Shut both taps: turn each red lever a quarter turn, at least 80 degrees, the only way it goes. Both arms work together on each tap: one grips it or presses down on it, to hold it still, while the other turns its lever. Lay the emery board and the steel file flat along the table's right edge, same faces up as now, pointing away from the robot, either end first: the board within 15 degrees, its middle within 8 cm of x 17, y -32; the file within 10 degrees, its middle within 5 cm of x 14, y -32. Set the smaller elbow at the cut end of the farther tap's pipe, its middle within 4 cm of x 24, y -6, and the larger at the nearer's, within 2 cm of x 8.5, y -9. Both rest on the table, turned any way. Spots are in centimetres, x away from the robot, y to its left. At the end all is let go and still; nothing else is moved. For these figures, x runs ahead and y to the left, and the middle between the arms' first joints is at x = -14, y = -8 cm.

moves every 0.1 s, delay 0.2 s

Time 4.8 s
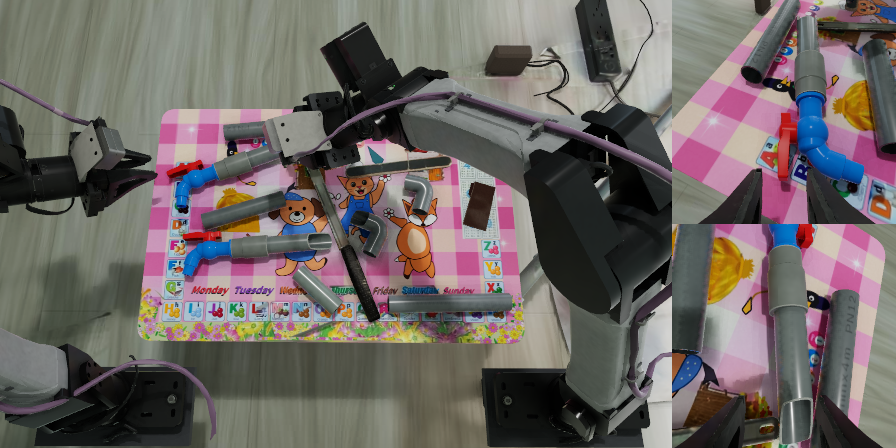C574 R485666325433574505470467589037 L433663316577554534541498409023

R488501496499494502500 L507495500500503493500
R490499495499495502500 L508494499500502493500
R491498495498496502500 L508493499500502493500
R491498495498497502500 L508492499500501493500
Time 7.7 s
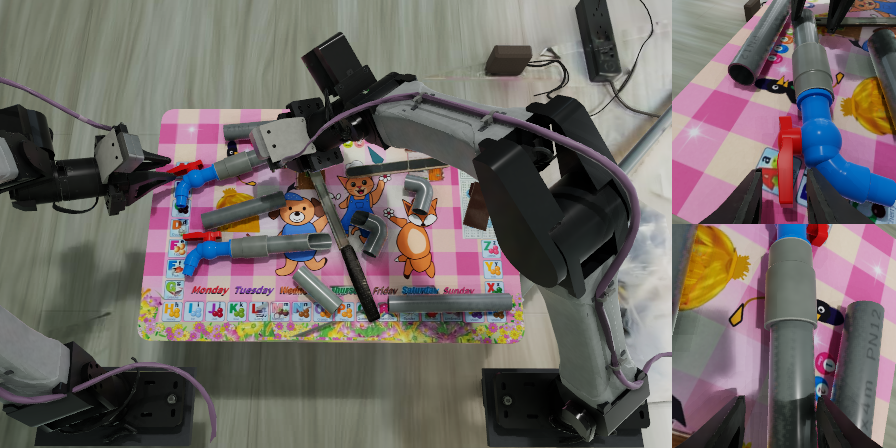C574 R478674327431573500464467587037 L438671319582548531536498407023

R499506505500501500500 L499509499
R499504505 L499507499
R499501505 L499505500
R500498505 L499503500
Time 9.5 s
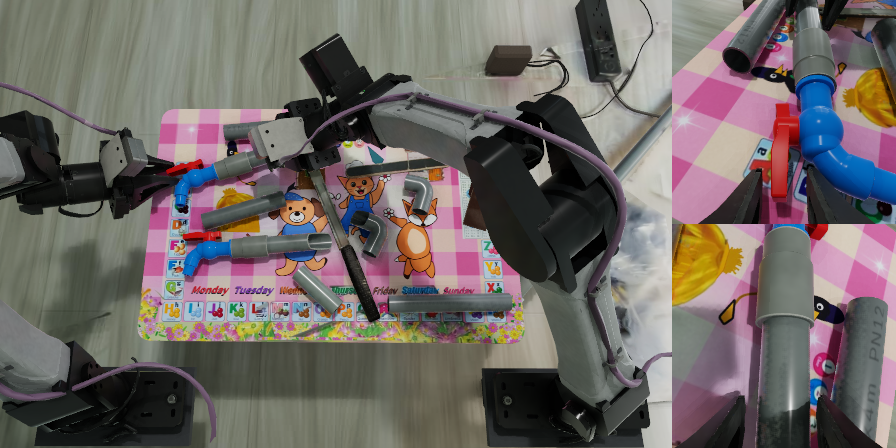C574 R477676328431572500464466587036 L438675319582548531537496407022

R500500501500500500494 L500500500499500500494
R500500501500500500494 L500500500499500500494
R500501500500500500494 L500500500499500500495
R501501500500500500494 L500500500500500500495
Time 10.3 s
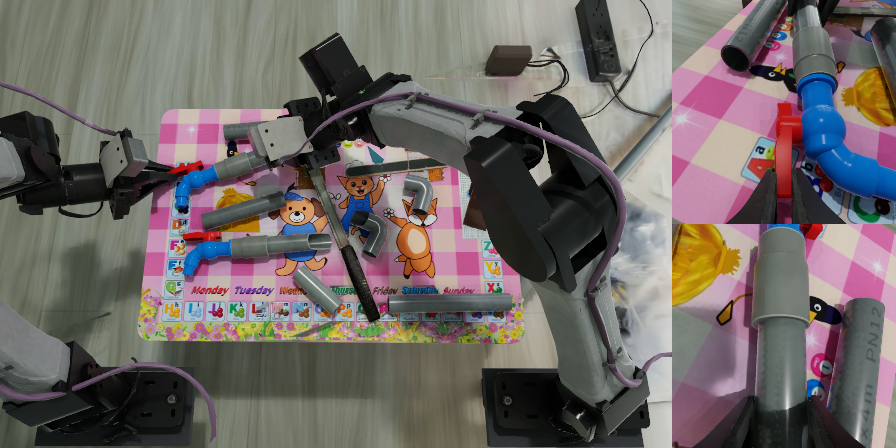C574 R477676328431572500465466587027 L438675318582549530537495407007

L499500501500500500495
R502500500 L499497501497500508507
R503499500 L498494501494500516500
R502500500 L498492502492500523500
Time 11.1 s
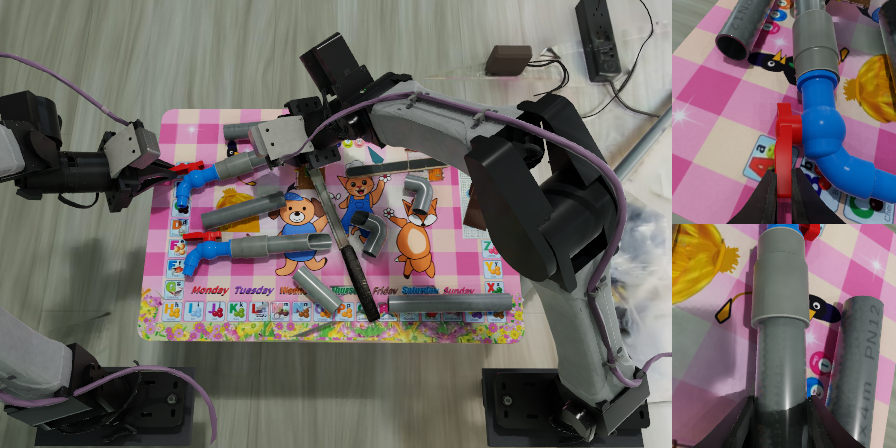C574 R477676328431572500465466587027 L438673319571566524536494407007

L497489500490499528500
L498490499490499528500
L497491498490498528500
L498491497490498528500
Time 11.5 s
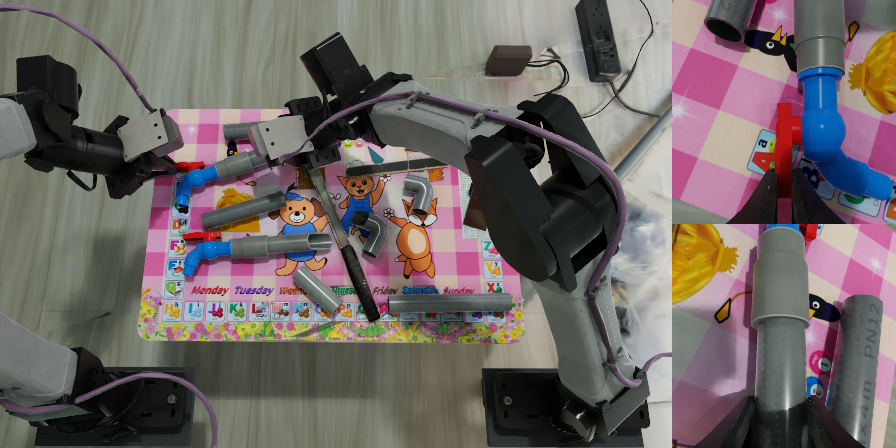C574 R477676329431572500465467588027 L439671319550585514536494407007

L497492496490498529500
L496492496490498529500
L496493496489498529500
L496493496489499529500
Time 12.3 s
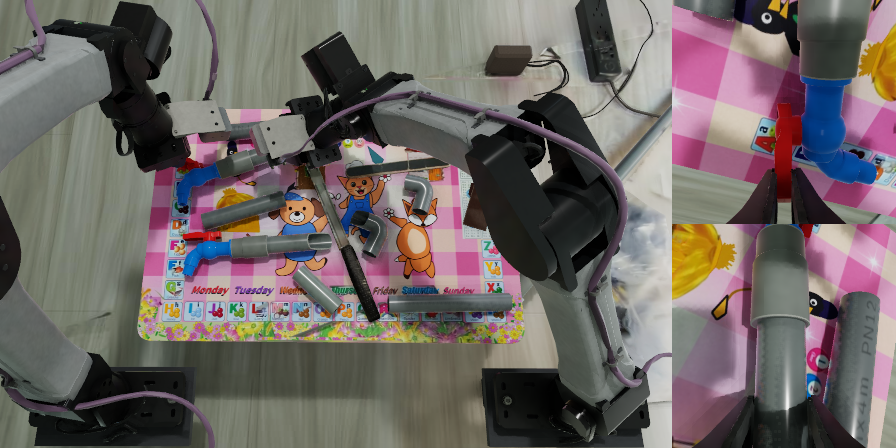C574 R478676329431572501465466587027 L442668321502600495537495407007

L498493496490500529500
L499495498492500525500
L500497499494500521500
L501498500496501517500
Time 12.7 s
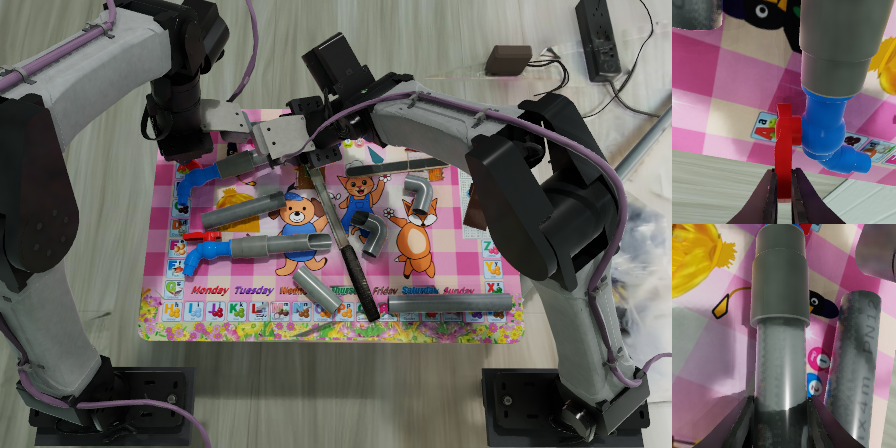C574 R478676329431572501465466587027 L444667321473595484537495407007

L501498501497501513500
L502500501499500507500
L503503502501500502500
L505505503502500499500
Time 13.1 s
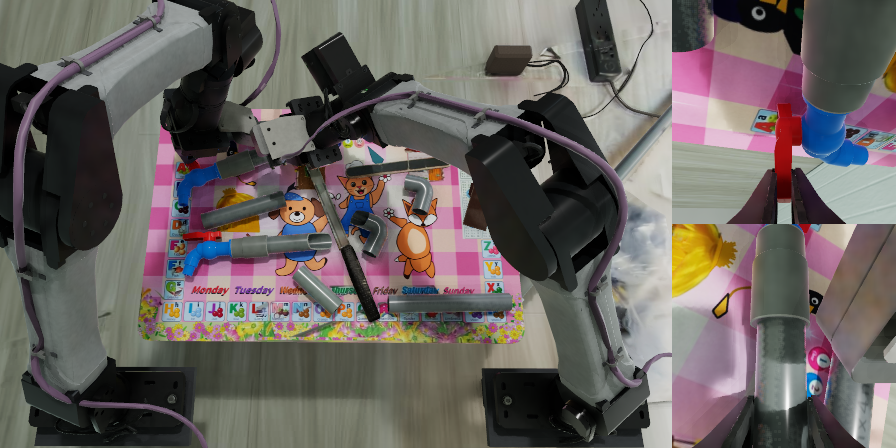C574 R478677329431572501465466587027 L445668322459589479537495407007

L505505503
R500499499500500500514 L505505503502500499522
R500499499500500500512 L505505504502500499522
R500499500500500500507 L504504503502500499514
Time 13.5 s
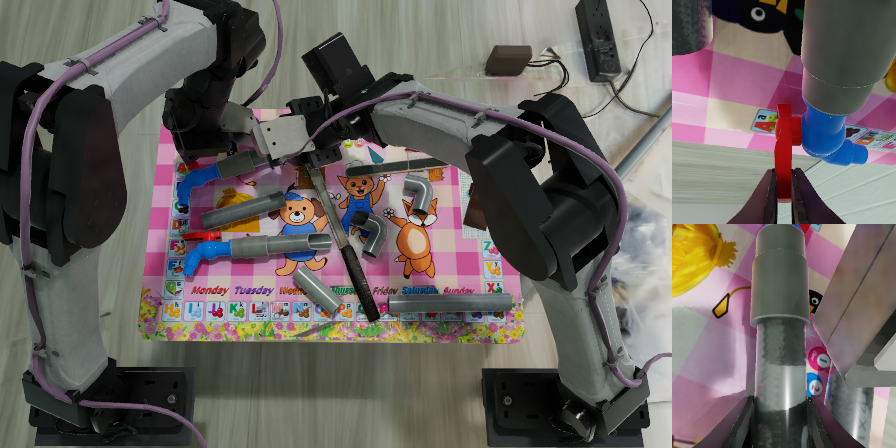C574 R478677329431572501465466587029 L446668322458588479537495407010

R500498502 L503503502
R500498503 L503502502
R501498503 L502501501
R501498503
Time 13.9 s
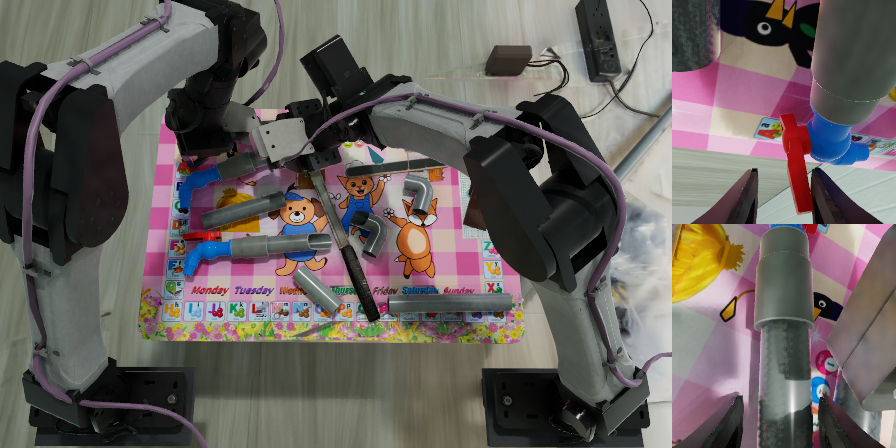C574 R478677328431573500465467587039 L446669323459589480537496407027

R500498503
R500498503
R500498503
R500498503
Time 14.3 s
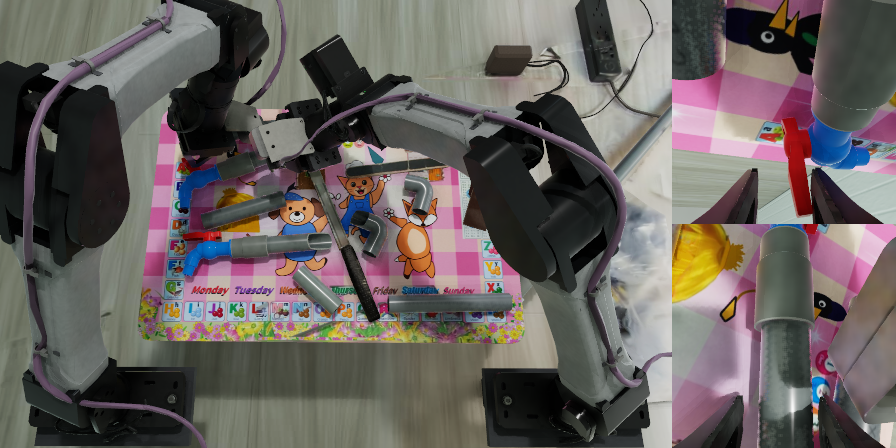C574 R478677328431573500465467587039 L447669323459589480537497407027

R500498502
R500498502
R500498502
R499498501
R499498501
R499498501
R500498502
R499498501
R499498501
R499498501
R503498498499500500500 L497497499501500496500
R506498495498500499500 L495493499503499493500
R507492493 L491484498506500485500
R508487491 L490471502511501478500
R509479489 L490466501514501473500
R511475488 L494469500516503470500
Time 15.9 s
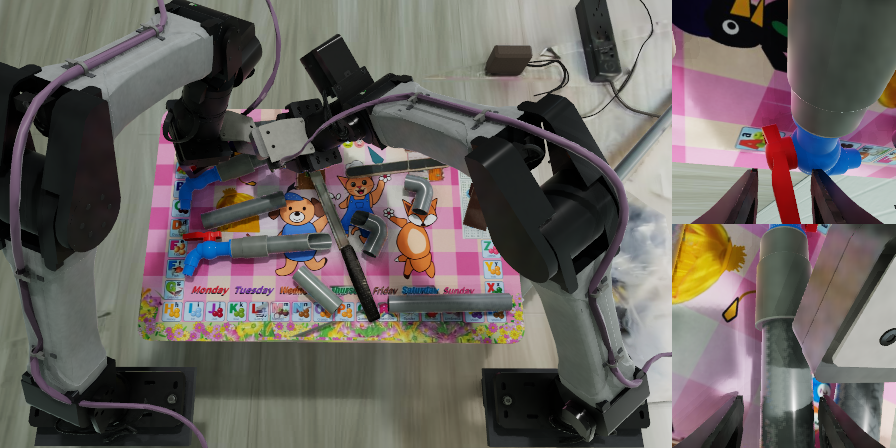C574 R478676327432573500464467587039 L445670319464591478538493408027

R512475480 L502481498514505469495
R512478473497500499500 L508490498513507469495
R510486472493503500500 L512495498513507469500
R507493476489506502500 L514496496514507468500
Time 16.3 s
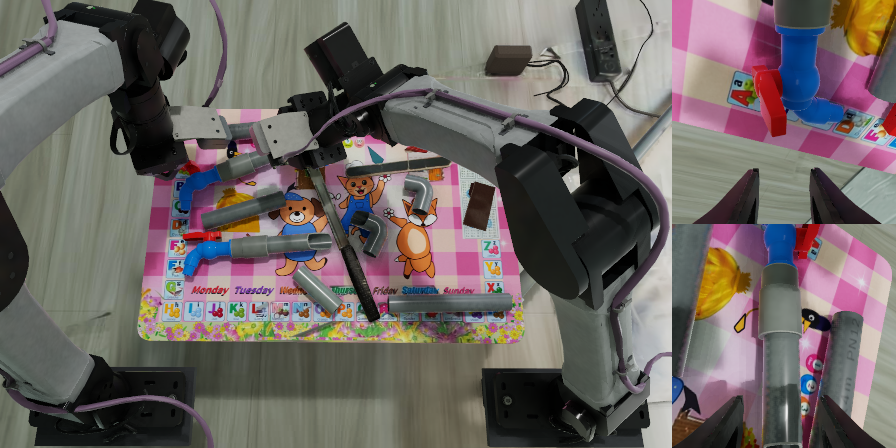C574 R479668326431572501465466587039 L440662315485598487539494408026

R505500473487507502500 L514494496515507468500
R505504469486507502500 L515491497517507467500
R505503466486507503500 L515490498517507467500
R503499466487506504500 L515490497517507467500
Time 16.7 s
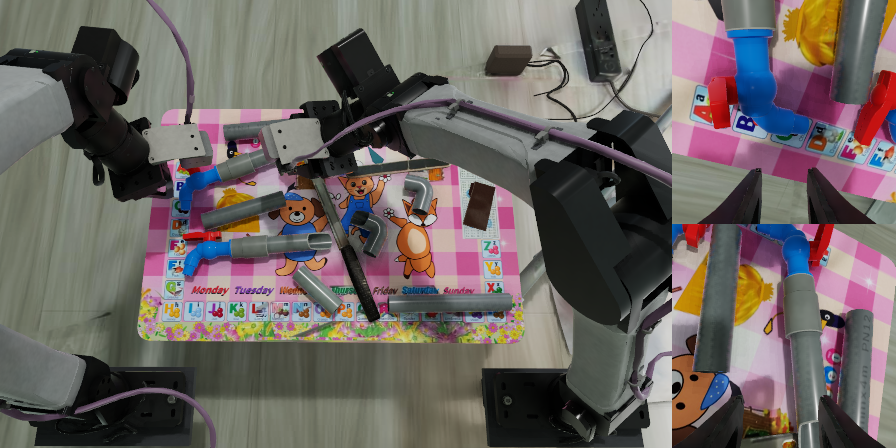C574 R484664319431572499471473592039 L440664308516599494535489407023

R503497467487507504500 L514489496518507467500
R503497468487507504500 L514488494518507468500
R503498467487507504500 L514487494519507468500
R504499468487506504500 L513485494519507468500
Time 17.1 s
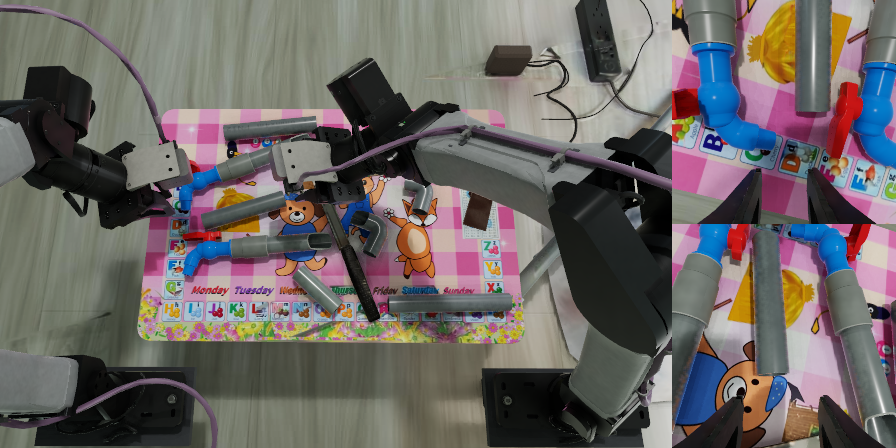C574 R487665309430572495478485596039 L441665301543590501531487406023

R501499477490504504500 L511485500517506476500
R500499479491504504500 L510484501517505478500
R500499480492504503500 L509486501516505479500
R502500478492503503500 L507488498514503479500
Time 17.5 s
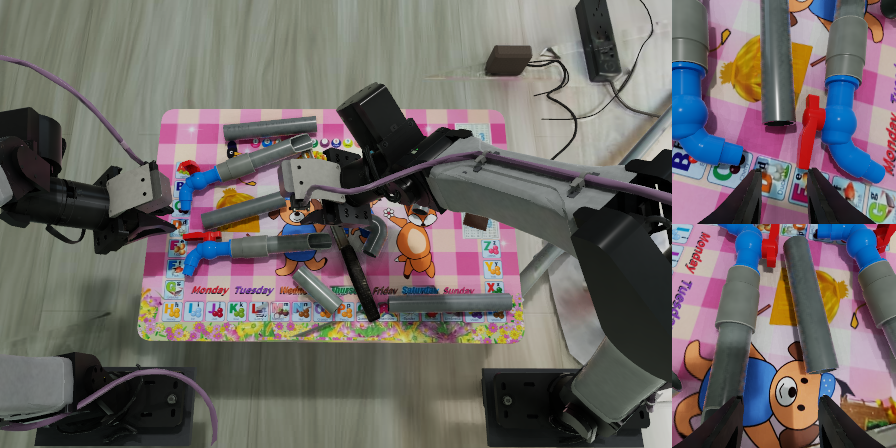C574 R489665301429570492485495599039 L443665296564577508525488404023

R500499482494502503500 L506490500512503483500
R500499486495502502500 L506491499510503486500
R500500487495501502500 L505492500509502488500
R501501485495501501500 L503494498507501488500
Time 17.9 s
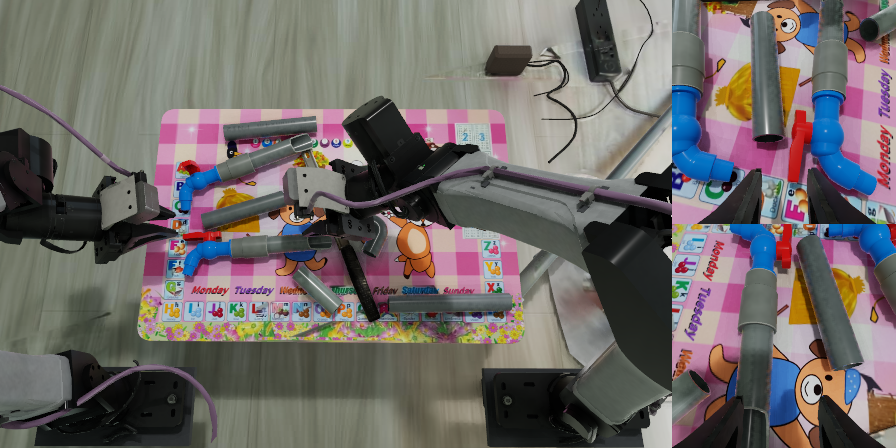C574 R490665296428569491489501599039 L444664294575565512522492403023

R502502485495501501500 L502495496506501488500
R502502484495501501500 L502495496505501488500
R502501487496501501500 L502494496505501489500
R500501489497500502500 L503493498504501491500
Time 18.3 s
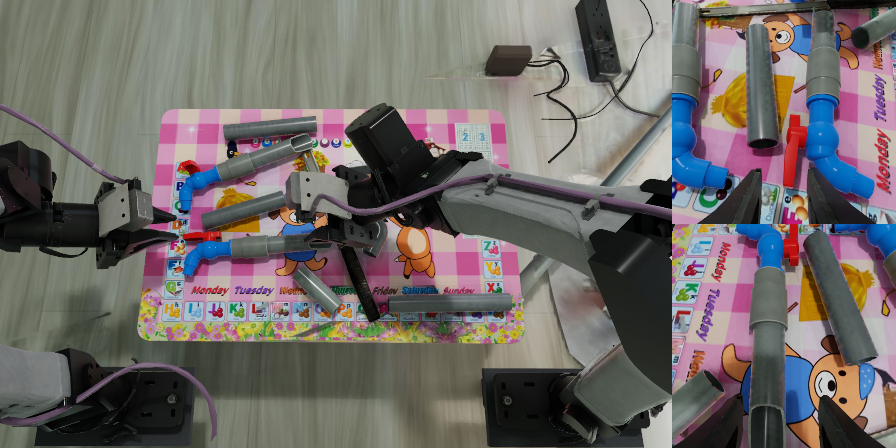C574 R491666294428569490492505600039 L443665293580559513520494402023

R499500492 L503492499504500493500
R499501493 L503491501503500494500
R499501493 L503492501503499495500
R499501493 L502492501502499495500
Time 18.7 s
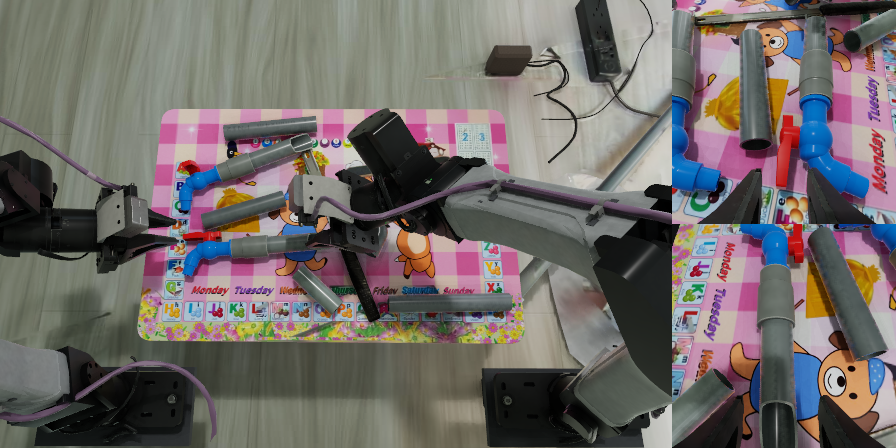C574 R492666292428568490493507600039 L444665292582555513519495402023

R499501494 L502492502502499496500
R499499496 L501493502502499496500
R499499498 L501495502501499498500
L500497501
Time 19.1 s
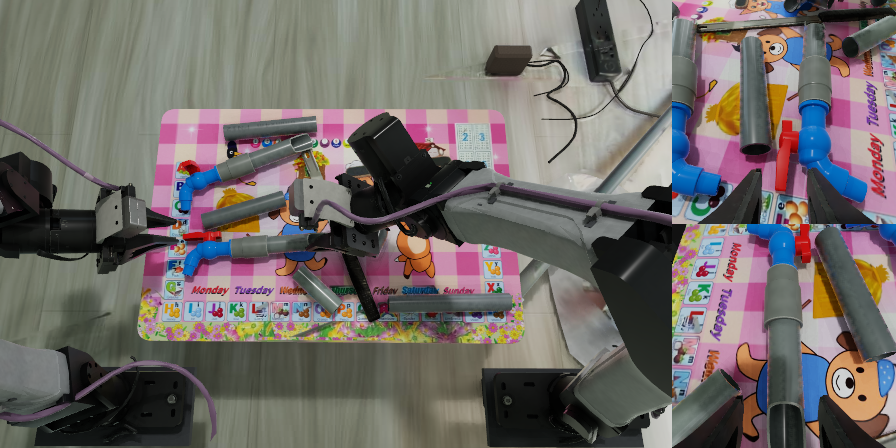C574 R492666291427567489492508599039 L444664292584553513519495402023

L500498501
hold
hold
R500508501 L502507505503500501500
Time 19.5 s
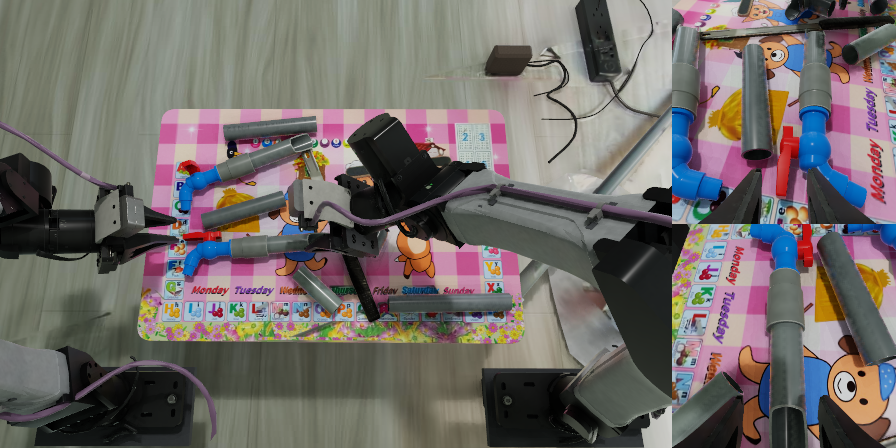C574 R491666290426567488492508599039 L444663292585551514519496402023

R498515502502500500500 L504514509505500502500
R498514502 L504514509505500502500
R499521502 L504518507503500501500
R501525502 L503519505
R502527502 L503520503
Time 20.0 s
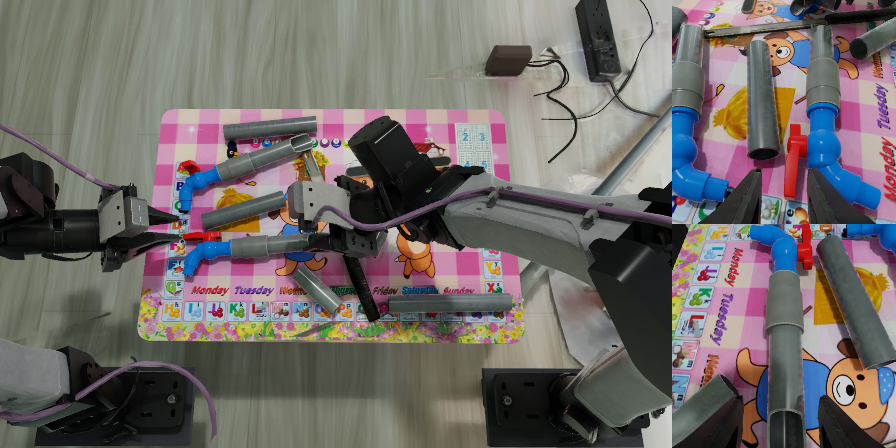C574 R491666291425566490491506599039 L445665293584552517520499402023

R502526501 L503518502
R501519502 L503513502
R502517502 L503512500499501501500
R503518500499501498500 L503511498498501500500
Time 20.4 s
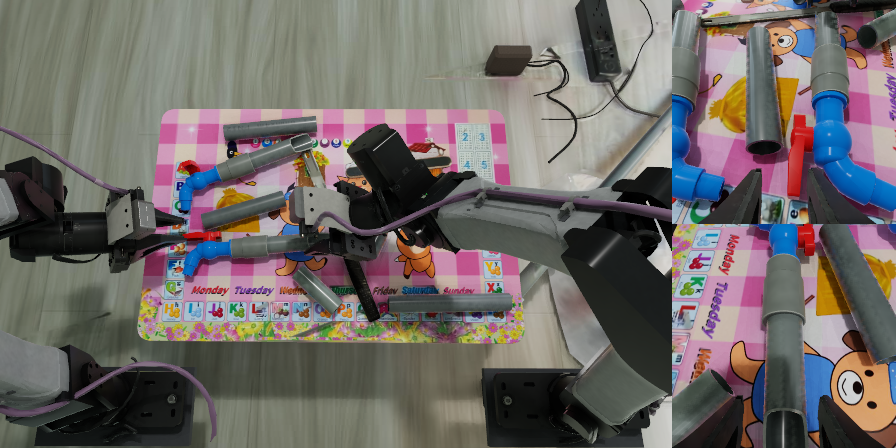C574 R491671290425566489491506599039 L445670294584552517520499402023

R504520499498501497500 L502513496496500499500
R504521498497501497500 L502513496496500499500
R503518499497501497500 L502511496
R503516499498500497500 L502508498
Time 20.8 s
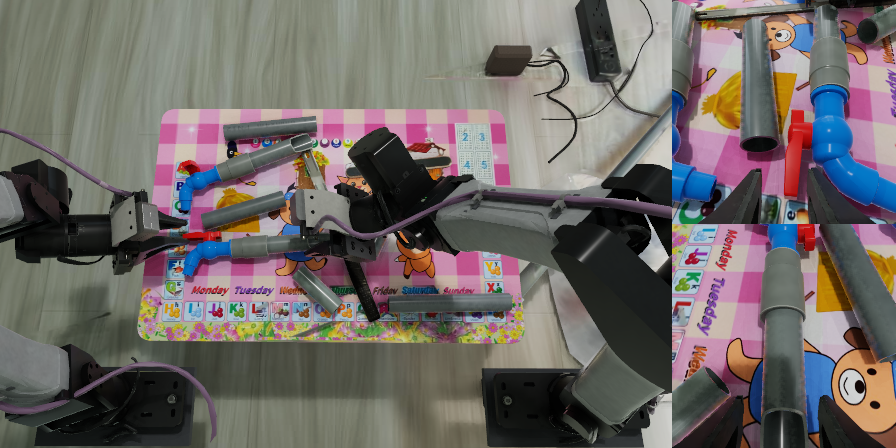C574 R491673290425565490491506599039 L445672293584551516520497402023

R503514500498500497500 L501506499
R503513500498500497500 L501506500
R503513500498500497500 L501505499
R503512500 L501505499
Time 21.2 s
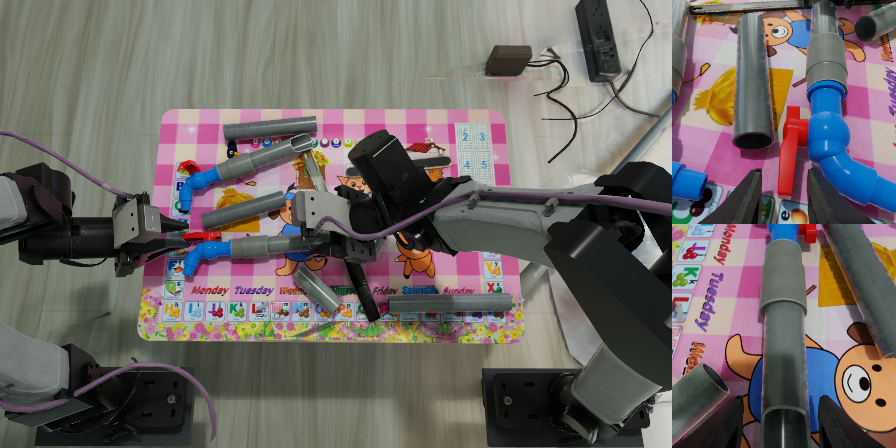C574 R491674290425566489492507599039 L446673293585551515520496402023

R502510500 L501504499
R501504502 L501503500
R500501503
R500499503
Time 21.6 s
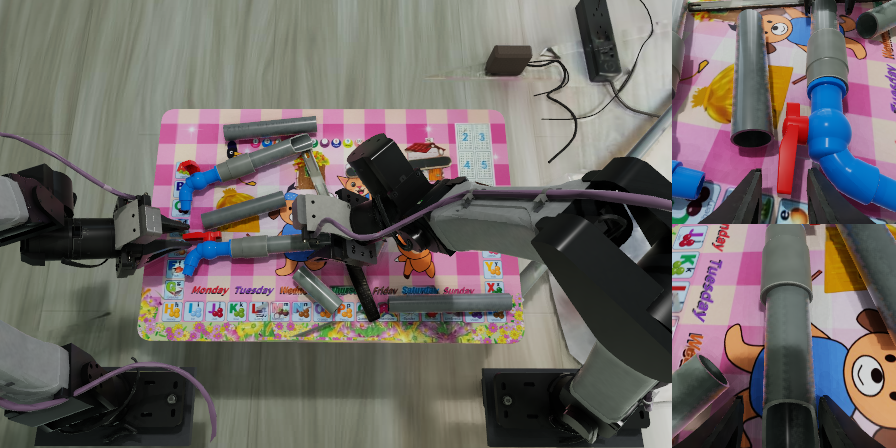C574 R492677289427567488492509599039 L446674293585551515520496402023

R500499502
hold
hold
R500500501501501500495 L500500499499500500495
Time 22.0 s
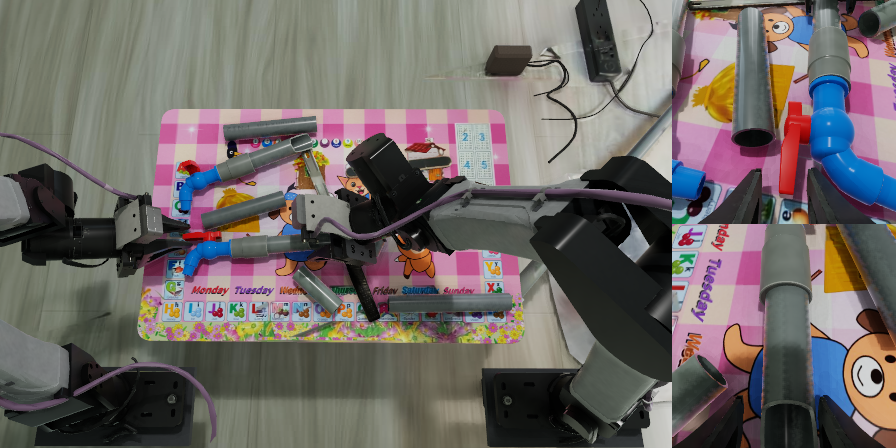C574 R492677290427567488491509599039 L446674293585551515520496402023

R500500501501501500495 L500500499499500500495
R500500501501501500494 L500500499500500500494
R500500502501501500494 L500500499500500500494
R500500502501501500494 L500500499500500500494
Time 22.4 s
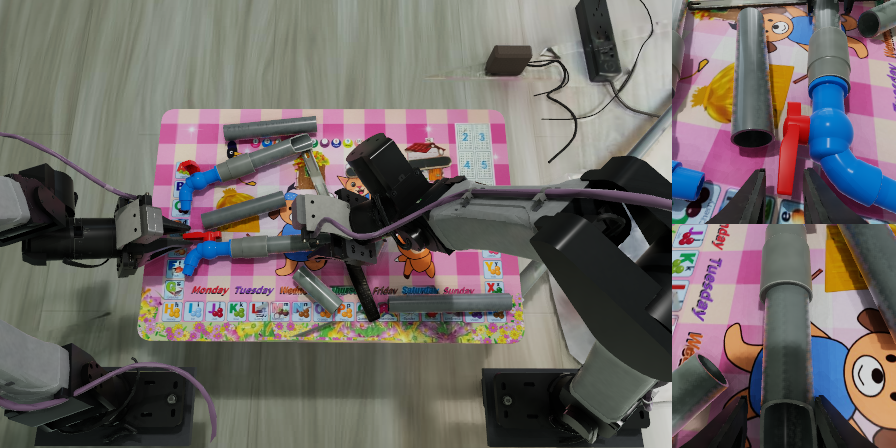C574 R492677289427567488491509599034 L446674293585551515520496402018

R500500502501501501494 L499500500500500500494
R500499501500500501494 L499500500500500500495
R500500500500500501494 L499500500500500500495
R500500499500500500495 L499500500500500500495
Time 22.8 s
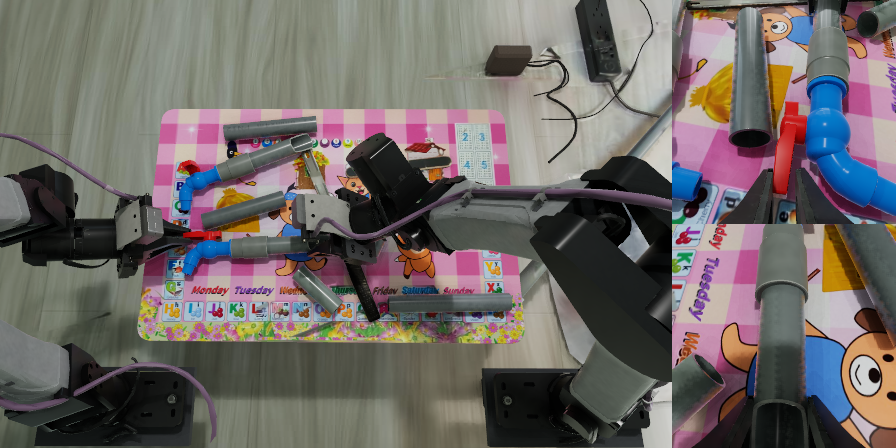C574 R492677290427567488492508599027 L446674292585551515520495402010

R499500499500500500495 L500500500500500500495
R500500500500500500507 L500500500500500500495
L500500500500500500507
R500498500 L499498500499500509500
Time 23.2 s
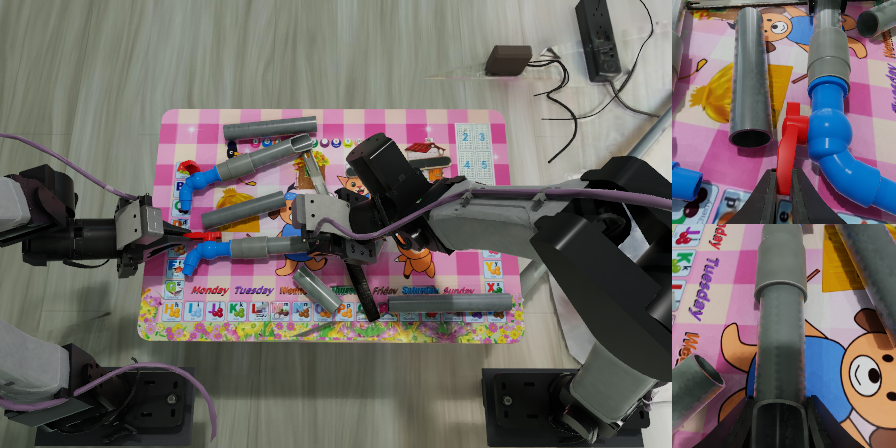C574 R492677290427567488492508599027 L446674292585551515520495402007

R500496499 L499495500498500517500
R500498500 L499493500498500525500
R500499500 L498493501498499529500
L498493503497497529500
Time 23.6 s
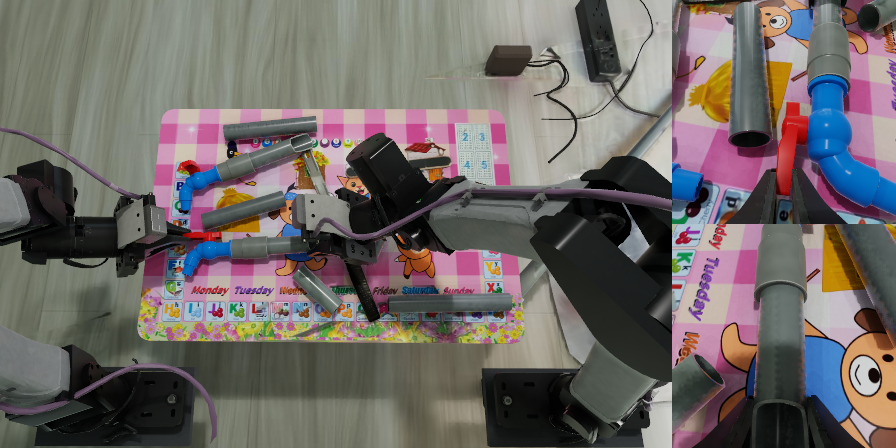C574 R492677290427568488492508599027 L446673292580558514519497402008

L497492505497496529500
L498492504497495529500
L498491504497494528500
R499498501 L497491503497493529500
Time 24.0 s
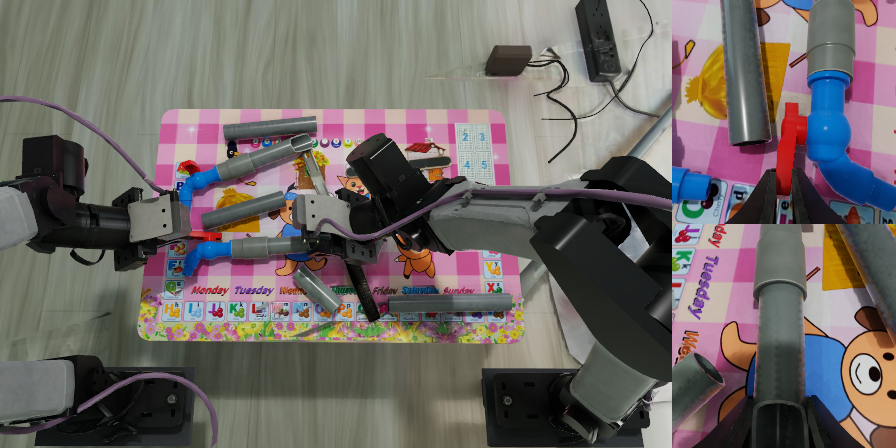C574 R492677290427568488492508599027 L447671292560579511517501401007

R499498501 L497491503498492529500
R499498501 L496492503498492529500
R499498501 L496492503499491529500
R499498501 L496492503499491529500
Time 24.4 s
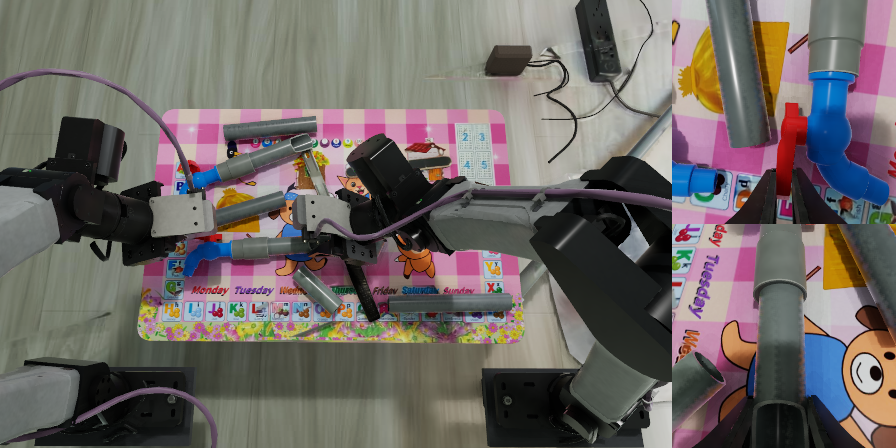C574 R492677290427568488492508599027 L449670292535593509516503401007

R499498501 L496492503500491530500
R499498501 L496492504500492530500
R499498501 L496492504501492530500
R499498501 L497492504502493530500
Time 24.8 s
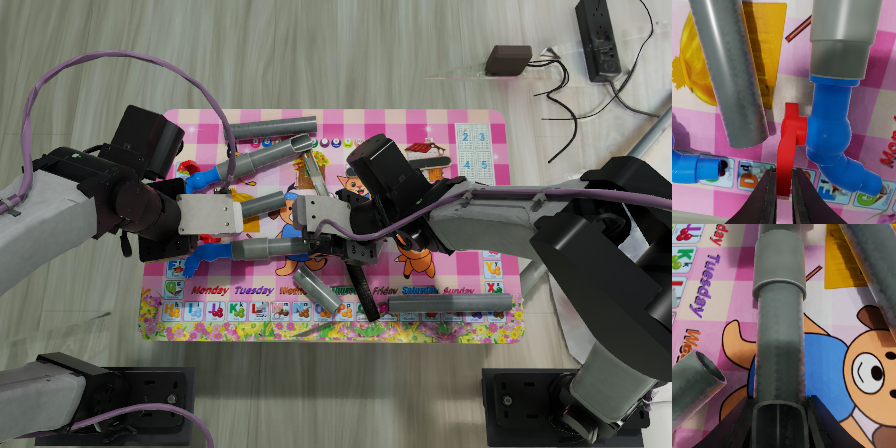C574 R492677290428568488491508599027 L450668292507600506515505401007

R499498501 L497492504503493530500
R499498501 L498493505504494529500
R499498501 L499493505504494529500
R499498501 L501495505504495525500
